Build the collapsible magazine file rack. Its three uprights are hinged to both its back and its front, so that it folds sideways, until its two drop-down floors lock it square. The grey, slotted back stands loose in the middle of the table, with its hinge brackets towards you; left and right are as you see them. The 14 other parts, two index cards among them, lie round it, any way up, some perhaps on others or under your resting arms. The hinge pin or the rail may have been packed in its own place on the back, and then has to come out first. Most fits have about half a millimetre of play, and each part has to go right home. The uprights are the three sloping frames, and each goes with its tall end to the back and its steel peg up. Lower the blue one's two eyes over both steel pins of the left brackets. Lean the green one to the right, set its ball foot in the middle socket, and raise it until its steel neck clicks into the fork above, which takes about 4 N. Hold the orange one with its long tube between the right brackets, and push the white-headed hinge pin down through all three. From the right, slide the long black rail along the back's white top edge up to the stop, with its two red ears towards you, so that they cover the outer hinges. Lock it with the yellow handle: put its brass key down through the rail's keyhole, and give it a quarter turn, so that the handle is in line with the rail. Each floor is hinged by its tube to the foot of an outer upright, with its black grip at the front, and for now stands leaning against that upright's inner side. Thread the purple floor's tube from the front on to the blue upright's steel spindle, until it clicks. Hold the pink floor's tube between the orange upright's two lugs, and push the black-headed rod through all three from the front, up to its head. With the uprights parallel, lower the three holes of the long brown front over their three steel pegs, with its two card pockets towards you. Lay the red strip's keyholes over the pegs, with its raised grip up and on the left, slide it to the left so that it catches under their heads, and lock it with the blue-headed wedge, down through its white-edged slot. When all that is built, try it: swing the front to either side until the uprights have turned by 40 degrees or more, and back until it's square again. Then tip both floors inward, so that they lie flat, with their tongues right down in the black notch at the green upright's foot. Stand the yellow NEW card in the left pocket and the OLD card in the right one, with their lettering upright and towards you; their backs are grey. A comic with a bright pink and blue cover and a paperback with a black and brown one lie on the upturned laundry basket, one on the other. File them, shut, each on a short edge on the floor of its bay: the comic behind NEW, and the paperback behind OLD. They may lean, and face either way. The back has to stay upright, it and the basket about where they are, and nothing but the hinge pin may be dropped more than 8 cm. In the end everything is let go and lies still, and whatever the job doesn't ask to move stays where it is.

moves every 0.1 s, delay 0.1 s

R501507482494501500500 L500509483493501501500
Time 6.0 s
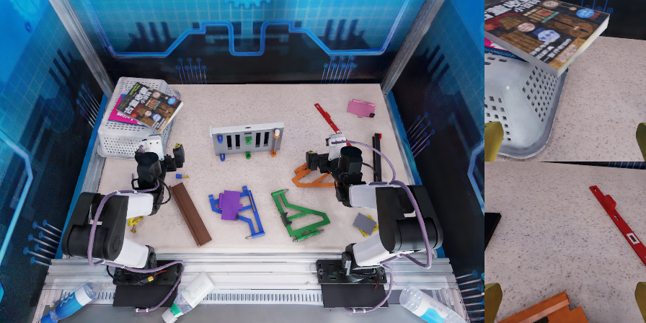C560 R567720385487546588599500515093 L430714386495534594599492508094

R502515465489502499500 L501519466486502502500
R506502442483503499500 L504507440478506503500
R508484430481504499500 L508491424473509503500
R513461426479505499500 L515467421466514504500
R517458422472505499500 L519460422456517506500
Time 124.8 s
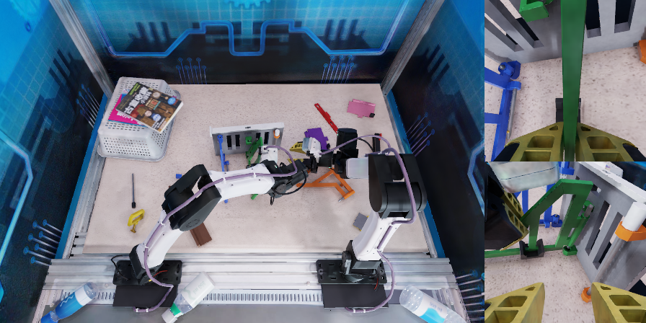C560 R537715379407525527523481595031 L508725371473567569596527510006

L501494500
L501494500
L501494500
L501495500
L501495500
L501495500
L501495500
L501495500
L501495500
L501495500
L501496500
L501496500
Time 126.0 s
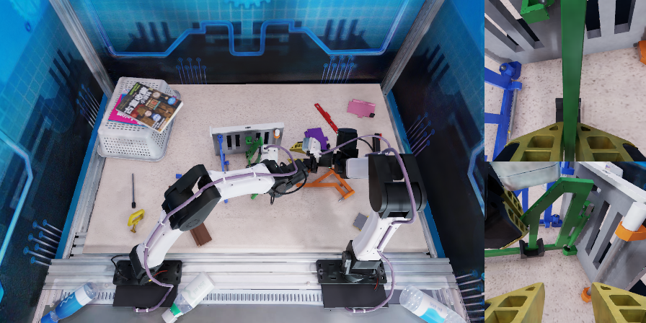C560 R537715379407525527523481595031 L508725371473567569596528510006

L501497500
L500497500
L500497500
L501497500
L500497500
L501497500
L501497500499500500495
L502497500498500501495
L502498500
L501502499
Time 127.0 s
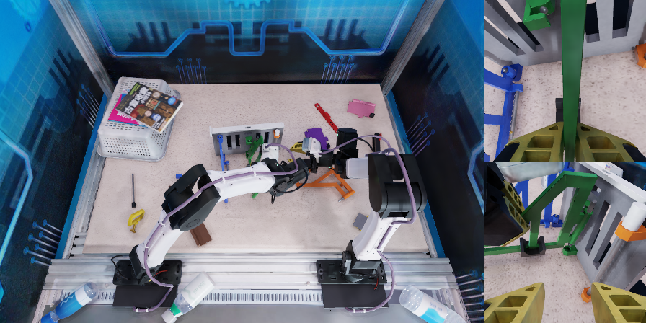C560 R537715379407525527523481595031 L509722372474567570596527511006

L499507498
L498508498
L499508498
L500508499
L500508499
L500508499
L500508499
L500508499
L500508499
L500508499
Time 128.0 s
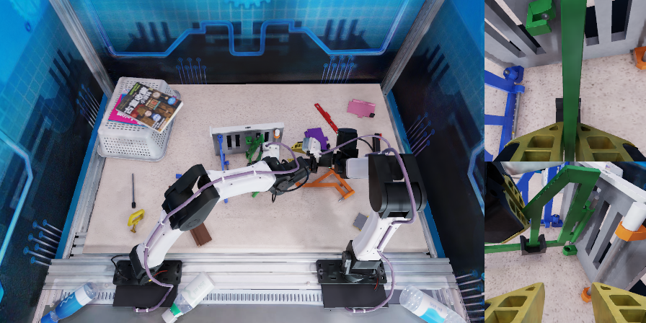C560 R537715379407525527523481595031 L509723372473567569595528510006

L500506499
L500503499
hold
hold
hold
L499502499
L499502499
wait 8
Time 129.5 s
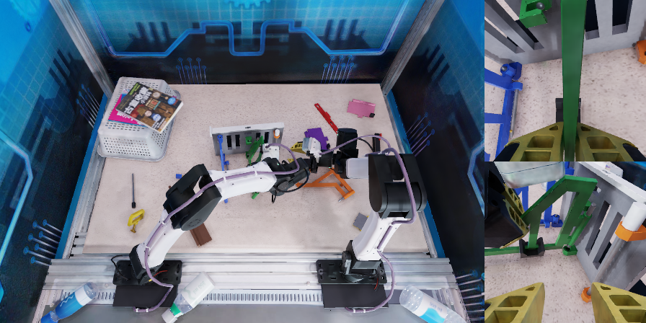C560 R537715379407525527523481595031 L508724371472568568595529510006

hold
hold
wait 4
L500501500501500497495
L499503500501500495495
L500504499500500495495
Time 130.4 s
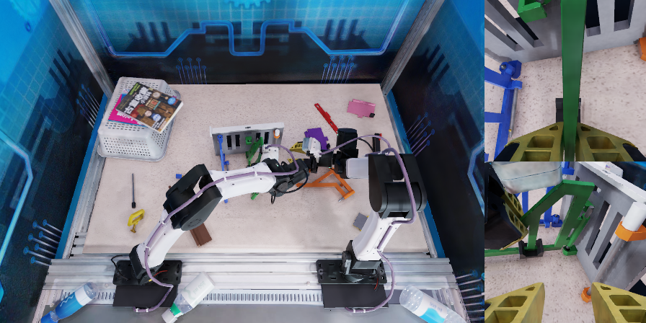C560 R537715379407525527523481595031 L508727371473568568595528510006

L500501499498500495495
L500502498497500495495
L499505496496500495495
L499507495496500495495
L500509495495500495496
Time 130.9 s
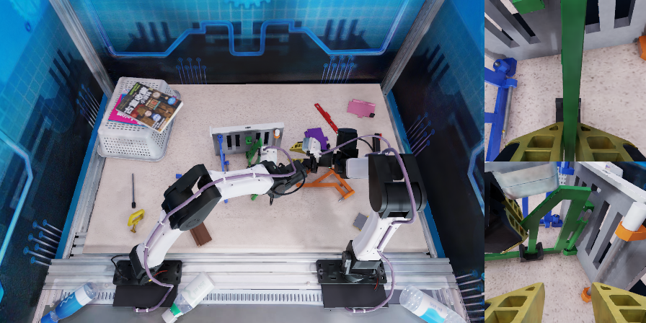C560 R537715379407525527523481595031 L508727371475568569596525510006

L500512494494500495496
L500515492493501495496
L500515492493501496495
L501515492493501496495
L501515492493501497495
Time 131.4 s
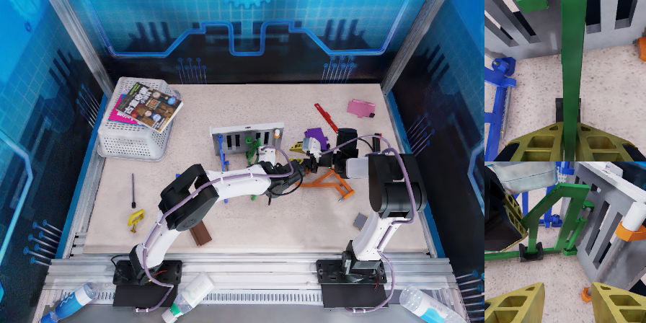C560 R537715379407525527523481595031 L507727371477569569597523510006

L501515492493501497495
L501516492493501498495
L501515492493501498495
L501515492493501498495
L501515492493501498495
L501516492493501498495
L500514493494500496495
L499511494495500494495
L495513495495499494495
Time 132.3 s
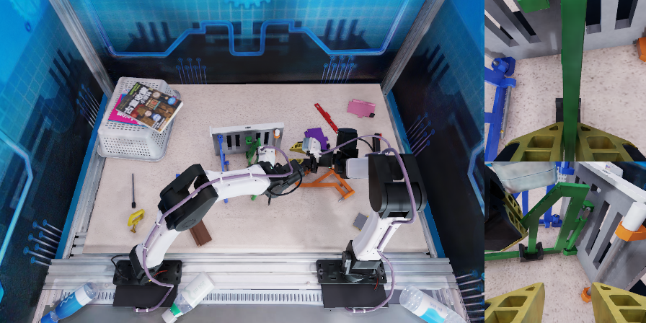C560 R537715379407525527523481595031 L507727371478569569597521510006

L492514496495498494496
L490516496494497496495
L487518497494496497495
L484519498494495497495
L480520498494494497495
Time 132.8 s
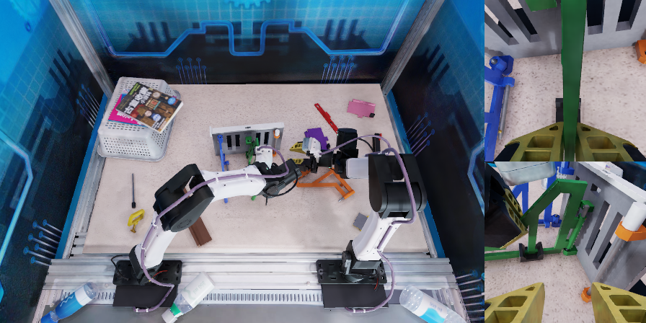C560 R537715379407525527523481595031 L507727371481570569598516510006

L479519499495493497495
L478518500496493497496
L477517501497493497495
L476516501497493496495
L475516501497493496496
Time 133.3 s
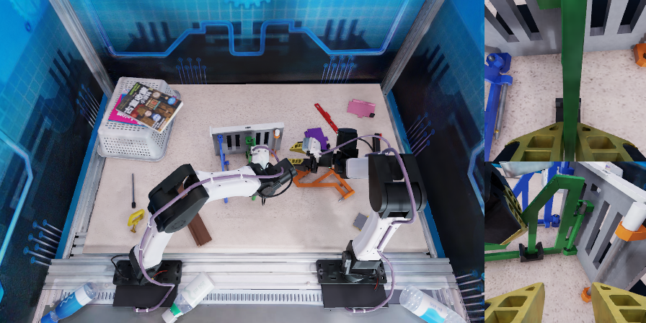C560 R537715379407525527523481595031 L505726371487570570599508511006

L475516501498493496495
L474516501498493497496
L474516501498493497496
L475516501497493499496
L477516501497493501496
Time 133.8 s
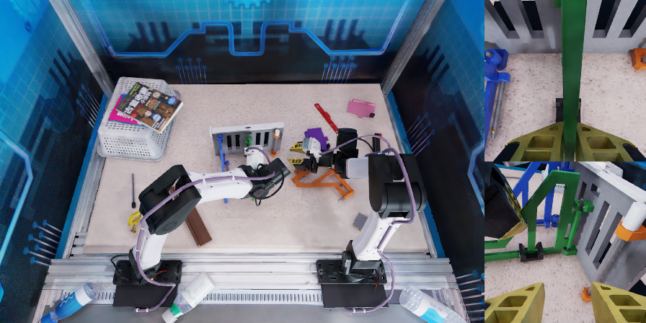C560 R537715379407525527523481595031 L504726371493570571599499512006

L477516501496493504496
L477516501496493504496
L477516501496493504496
L477516501496493504496
L477516501496493504496
L477516501496493504496
R505495495495502496500 L492506501499498501496
R510489489491504493500 L506497501501502499496
R516475481488505490500 L502499500500501499524
R520461478488507488500 L499501500499500500524
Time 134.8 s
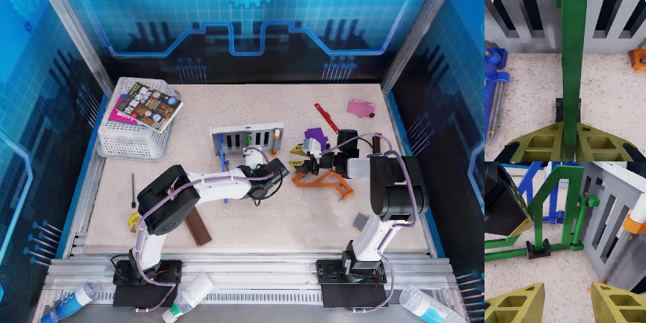C560 R539711375409531528525488596031 L504726371493570571599499512020

R521455474487507487500 L499501500499500500518
R521458468484507486500
R521460465482507486500 L498493491499499501500
R522460463481507486500 L497486482499498501500
R520459465483506488500 L502480474498503502500
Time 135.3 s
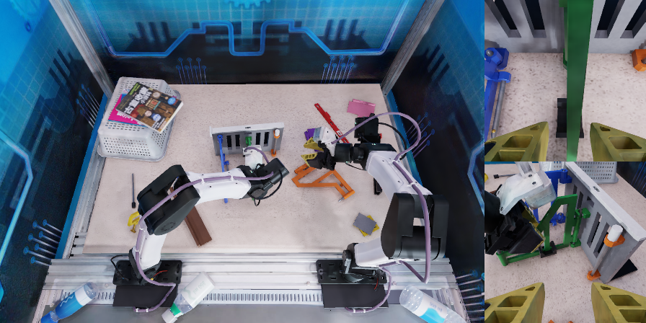C560 R547690368417546531532494595031 L503727370491572569599501513029

R518458467485506489500 L508472469497508502500
R513468472488504491500 L525467471497523502500
R510476476490503493500 L537469474496536503500
R506489481492502495500 L546479481494549505500
R505495486494501496500 L553487486494557505500
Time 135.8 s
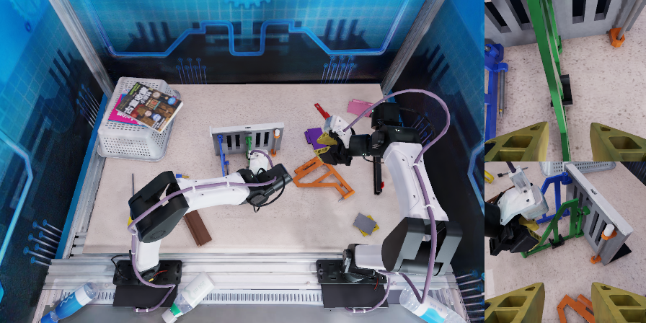C560 R551678363422554530536500593031 L509720362504575566599505488029

R503498490497501497500 L557493490495561504500
R503496493 L559493491496563502500
R503495495 L553496494497563501500
R502494495 L552499494498563501500
R502494495 L553503493499563499500
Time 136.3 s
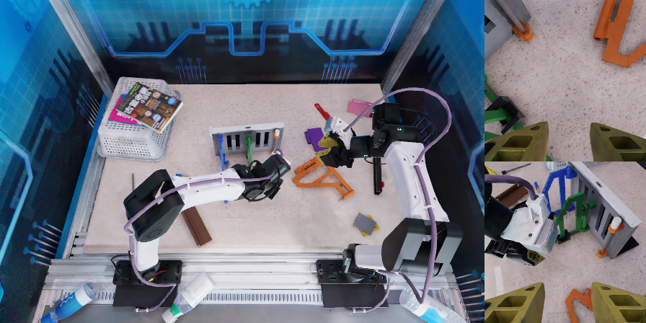C560 R551679361422556529536503593031 L522721359536582544569508428029

R502494495 L553507491498563498500
R502494495 L550509492499559496500
R502494495 L548509494500554495500
R502494496 L543513495500543495500
R502496498 L541516495500534495500
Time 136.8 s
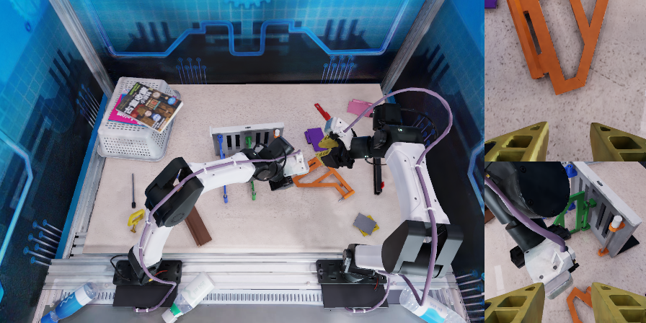C560 R551678360423557529537502593031 L536727362554583516516509402029

R501498500 L532517494499522496500
L526516493498514497500
L518508492498509497500
L516501492498507496500
L513497492498506496500
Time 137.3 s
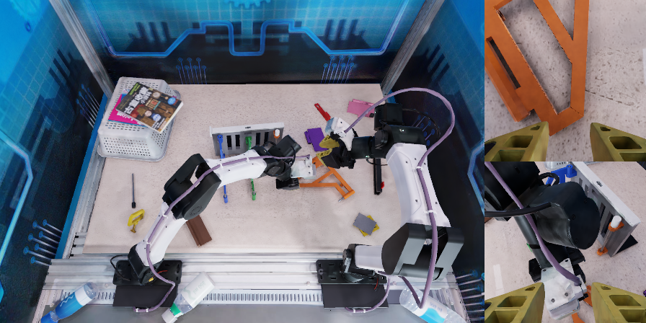C560 R551678360423557529537501593031 L541734363555583509503509400029

L513496493498506495500
L513496493498506495500
L514496492498506495500
L514496492498506495500
L514496492498506496500
L514496492498506496500
L514496492498506496500
L513497492498506496500
L512497492498506496500
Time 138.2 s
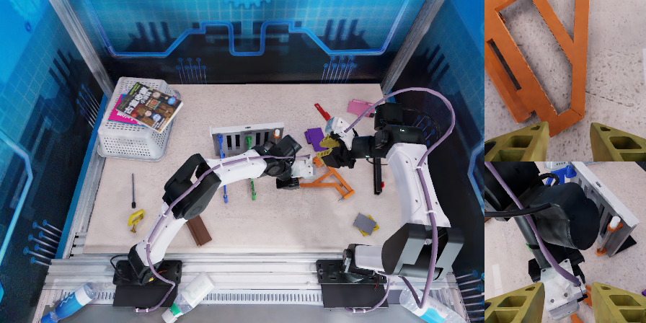C560 R551677360424557530537501593031 L542733363555583509502509400029

L510498493498505497500
L508499494498504497500
L508499495498504497500
L508499495498504497500
L508499494498504497500
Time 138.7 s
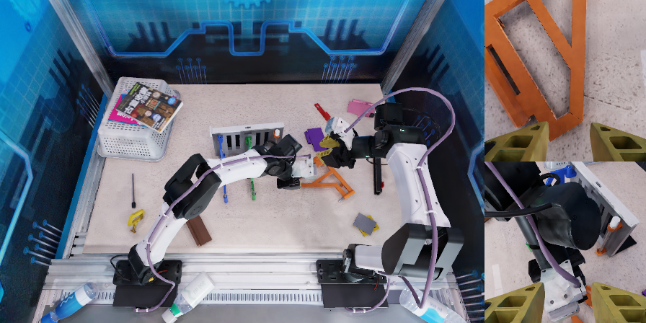C560 R551677360424557530537501593031 L542733363556582508501509400029

L508499494498504497500
L508499494498504497500
L508500494498504498500
L508500494498504498500
L508500494498503498500
L508500495498503498500
L507500495498503498500
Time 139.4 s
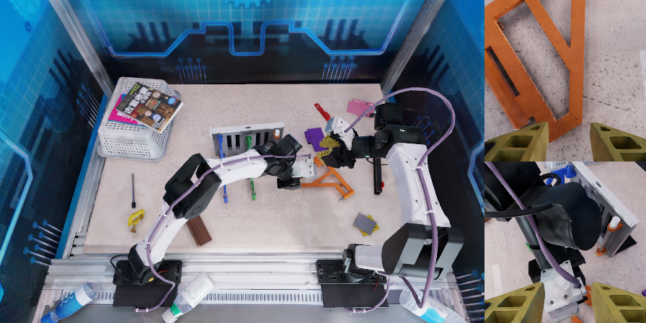C560 R551677360424557530537501593031 L542733363556582507501508400029

L507500495498503498500
L512505494498503497500
L517510494498504497500
L521515495498503497500
L525516495498503496500
L526513494499503496500
L527510495499503495500
L523504496500502495500
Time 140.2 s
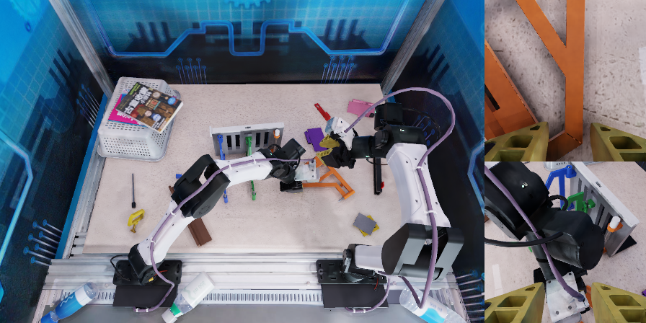C560 R551677360424557530537501593031 L547740363555583506499507400029

L516503495499502496500
L511502495499501497500
L510501496499501497500
L510501497499501497500
L510501496499501497500
L510501496499501497500
L510501496499501497500
L510501496499501497500
L510501496499501497500
L509501497499501497500
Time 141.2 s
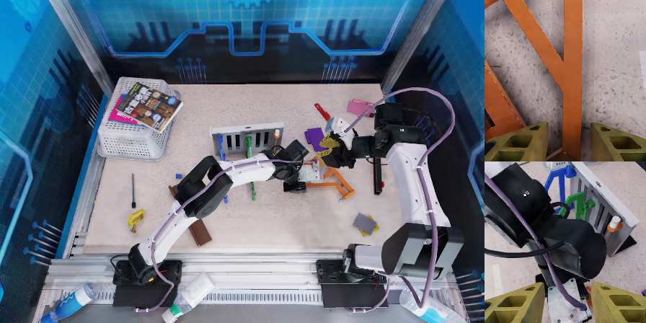C560 R551677360424557530537501593031 L549741363557582506499508400029

L507500497499501497500
L504499498
L502499499
L502499499
L501500498
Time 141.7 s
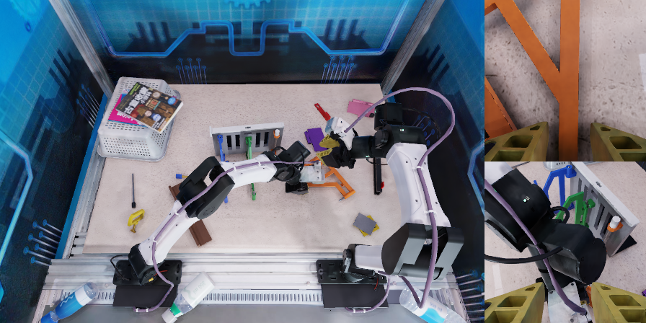C560 R551678360424557530537501593031 L550741362558581506499508400029

L501500498
hold
L501500498
hold
L501500498
L501500498
L501500498
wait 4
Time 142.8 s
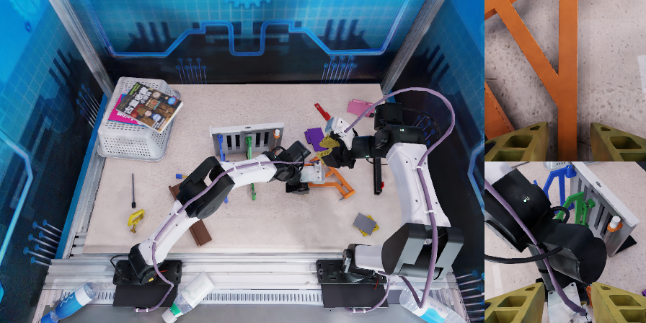C560 R551678360424557530537501593031 L551741362559581505498507400029

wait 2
L499502501
L499502502499501500500
L499502502
L500500502
L501498501
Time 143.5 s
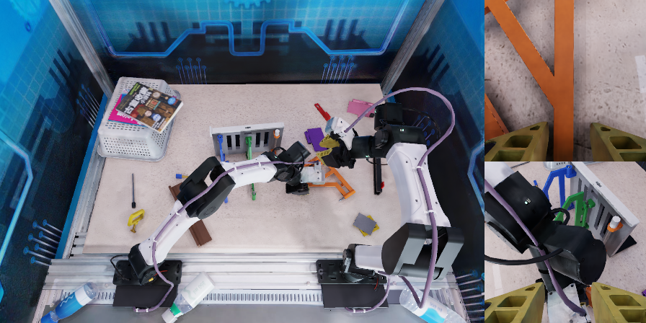C560 R551678360424557530537501593031 L551741361559580503497506400029

L500498502
L500498502
L500498502
L500498502
L500498502
L500498502
L501498502
L500498501
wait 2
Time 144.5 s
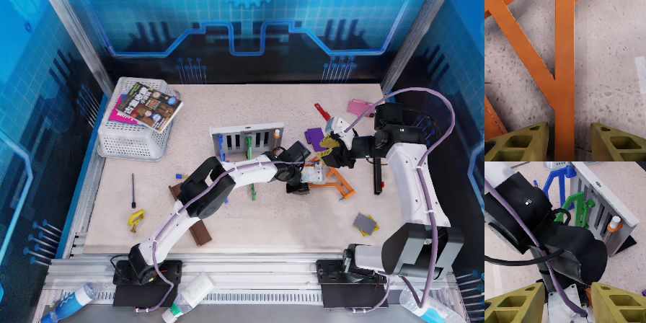C560 R551678360424557530537501593031 L552741362560580503497506400029

hold
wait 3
L499499500500500501472
L500499500500500501472
L500499500500500500489
L500499501501500500489
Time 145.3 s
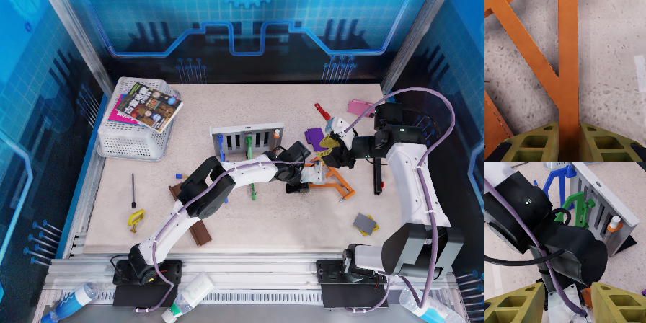C560 R551678360424557530537501593031 L551741361559581503497505400013

L500499501501500500489
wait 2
L499488500500500501490
L497477499
L496465497497499501490
L496454496495498500490
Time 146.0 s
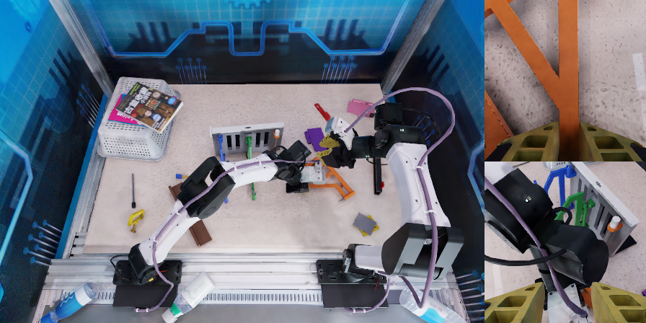C560 R551678360424557530537501593031 L550740361556583500497503400013

L487448493484491500490
L480443491475484500490
R503508502510498492500 L469440491467476502490
R505516504520496484500 L462439492462470505490
R506529498533494475500 L460441492463470506490
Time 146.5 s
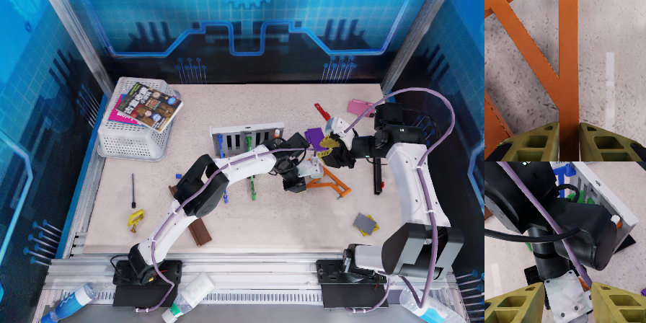C560 R552679361426559531536496593031 L543732358551585486514475404013

R506535494544492468500 L460444490464471506490
R504536492550491465500 L466451490471476504490
R505533496554491464500 L472458491476480503490
R502533500551492468500 L480465493483485502490
R500531502548492472500 L486470494487489501490
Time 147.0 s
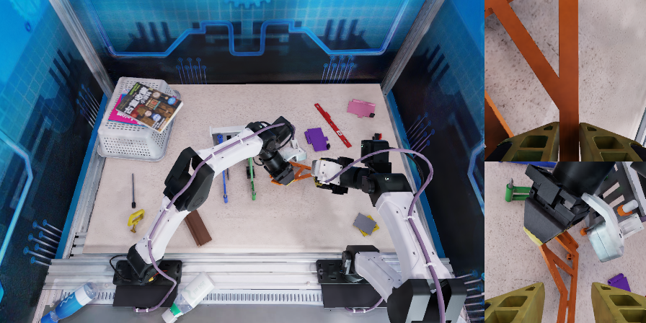C560 R551699349443564552511443582031 L532723357549582472543449425013

R493527510537494481500 L490472495492493500490
R489523515528496487500 L492474495494495499490
R487512523519498494500 L494476497497496499490
R488506526514500498500 L494476497498497499490
R493497523512502500500 L494476497498497499490
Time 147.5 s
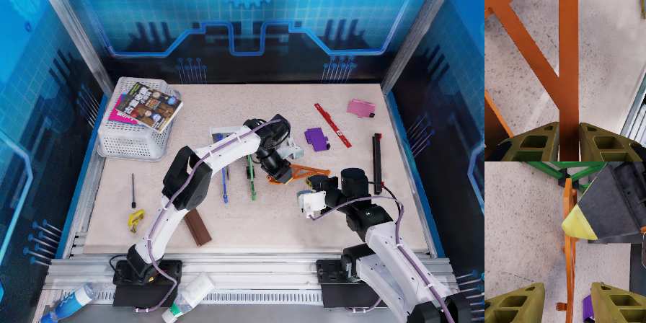C560 R546712349447560560492426566031 L531721357550581469546445430013

R496492516511502501500 L495477497498497499490
R499490510510502501500 L495477498498497498490
R499491508508502502500 L495477498499497498490
R499493506507502501500 L495477498499497498490
R500493506507502501500 L495477498499497498490
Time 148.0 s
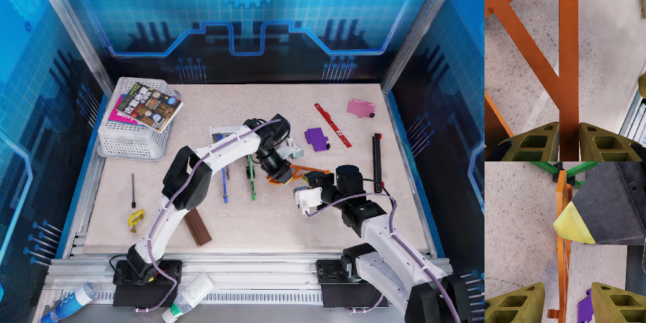C560 R545713352448558562491424564031 L531721357549581469546445430013

R500494505506502501500 L495477498499497498490
R500494505506502501500 L495477498499497498490
R500494505506502501500 L496479498
R500494505506502501500 L497484499
R499494505506501502500 L499493499
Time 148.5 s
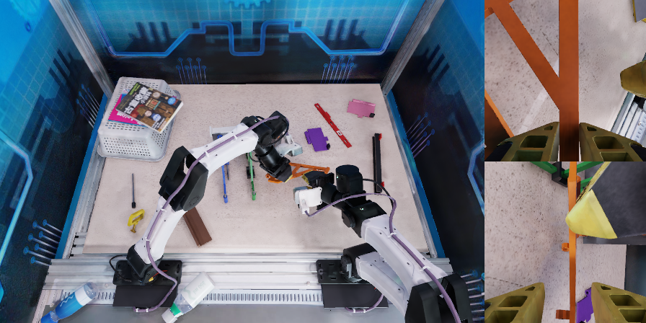C560 R545713352448558562491424564031 L530715356552580470547444432013

R499494505506501502500 L499502498
R499495504505501502500 L499505498
R499496503505501501500 L499505499
R500497502504501501500 L499505499
R500497502504501501500 L499505499
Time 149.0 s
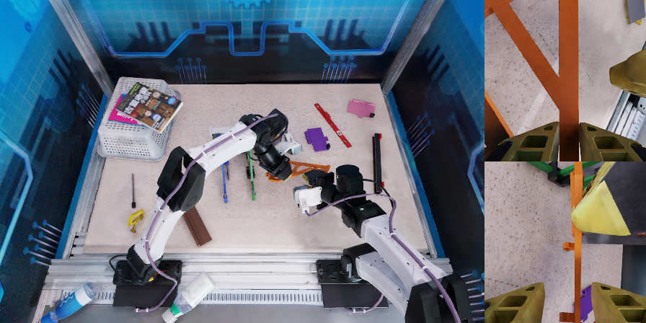C560 R545712352448557564491423563031 L530714356552580470548444432013

R500496502504501501500 L499505499
R500496502504501501500 L499505499
R500497502504501501500 L500504499
R500496502504501501500 L500502500
R500497502504501501500
R500497502504501501500
R500496502504501501500
R500496502504501501500
R500496502504501501500
R495500507504501502500
R491504511505501502500
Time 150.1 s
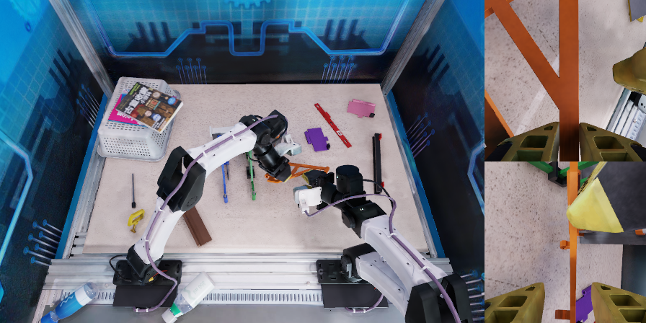C560 R545712353448556564492422562031 L529715356551580469548443433013

R487508516505501502500
R486508520505501503500
R487505521505502503500
R488501521506502503500
R492495516507502503500
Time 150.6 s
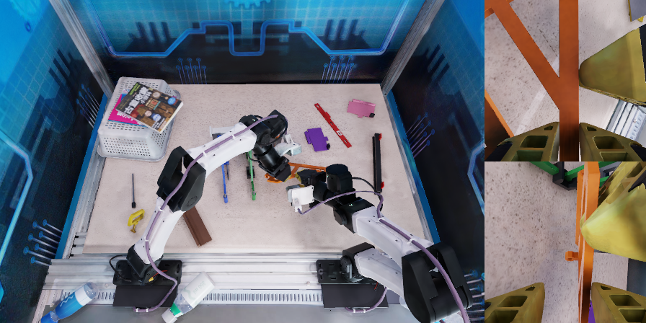C560 R540718357447557563490422562032 L528716356551580470549444433013

R495493512506502503500 L504499498
R498493508504502503500 L505499497
R498493506504502502500 L505499496
R498493506504502502500 L505499496
R498493506504502502500 L504499496
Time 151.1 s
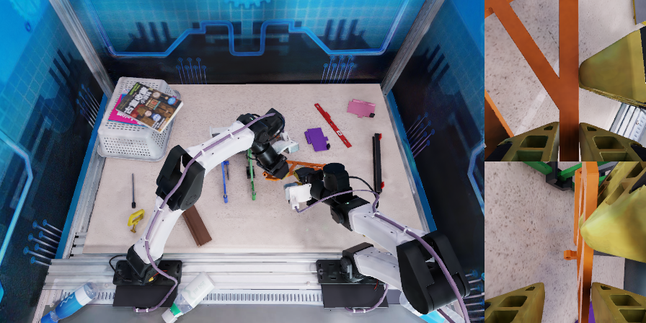C560 R539719358447556564491421561032 L528716358552580470549444434013

R498493506504501502500 L504499496
R498493506504501502500 L504499495
R498493506504501502500 L505499495
R498493506504501502500 L504499496
R498493506504501502500 L504499496
R498493506504501502500 L505499495
R498493505504501502500 L505499495
R498494504503501502500 L504499494
R498495503502500502500 L504499494
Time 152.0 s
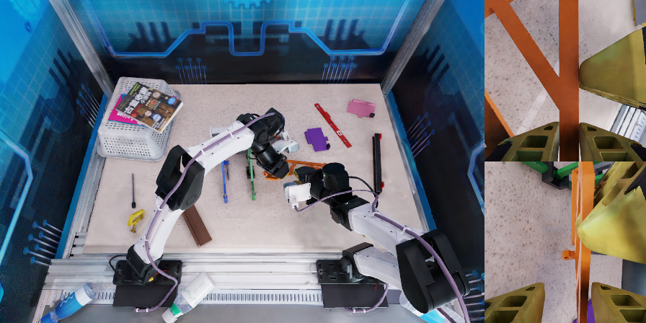C560 R539717360447553566493419558032 L528716358552580471549444433013

L503500495
R501503498 L503500496
R501504498 L502500496
R501504498 L502500496
R501504498 L502500496
R501504497 L503500496
R501504497 L502500496
R501504498 L502500497
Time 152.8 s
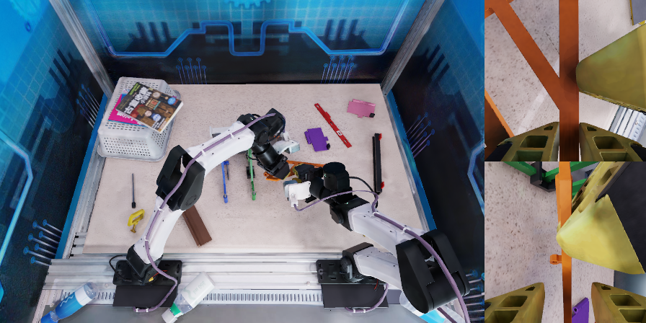C560 R539716360447551567494418557032 L528715357552580470548443433013

R501504498 L502500497
R501504497 L501500498
R501504498 L501500498
R501504498498500500468 L501500498
R501504498498500500468 L501500498
R501505497498500500487 L501500498
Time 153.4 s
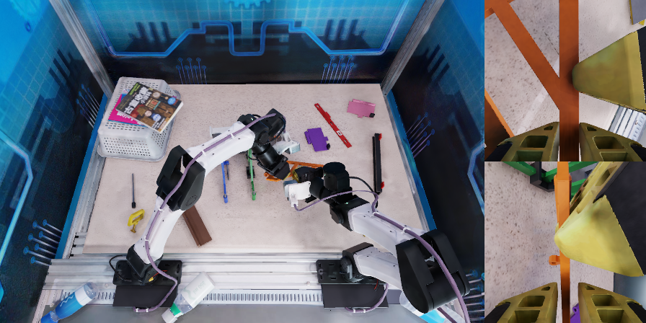C560 R539716360447551567494418557005 L528715357552580470548443433013

R501503498498500500495 L501500497
R501504498498500500495 L501500497
R501504498498500500495 L501500498
R501503498 L501500498
R501503498 L501500498
R501503498 L501500498
R501503498 L501500498
R501504498 L501500498
R501503498 L501500498
R501503498 L502500499
R501503498 L502500499
R500503498 L502500498
R500503498 L502500499
R500503498 L502500499
R501503498 L502500499
R501503498 L502500499
R500503498 L502500499
R500503497 L502500498
R500503498 L502500499
R501503498 L502500499
R501503498 L502500499
R501503498 L502500499
R500503497 L502500499
R500504497 L502500499
R500504497 L502501499
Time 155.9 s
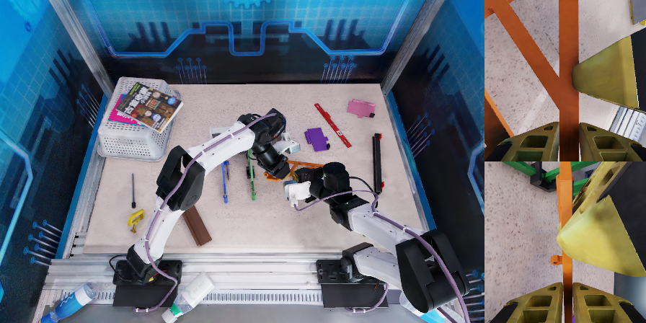C560 R539716360447551567494418557006 L528715357552580471548444433013

R501504498 L502501498
R501504498 L502501498
R501504498 L502501498
R501504497 L502501498499501500514
R501504497 L501501498499501500514
R501504497 L502501498499501500512
R501504498 L498505500
R501504498 L498505501
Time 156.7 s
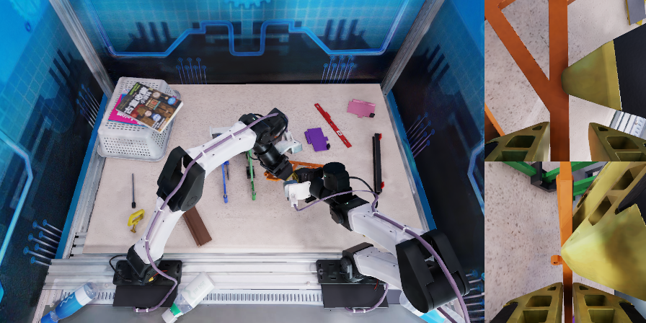C560 R539716360447551567494418558006 L529714357552580471547445431026

R500504497 L498505501
R500504497 L498505501
R500503498 L498505501
R501503498 L490496503
R501504498 L481486505497501501500
R501504498 L477479515500496503500
R503505498 L475474523503492504500
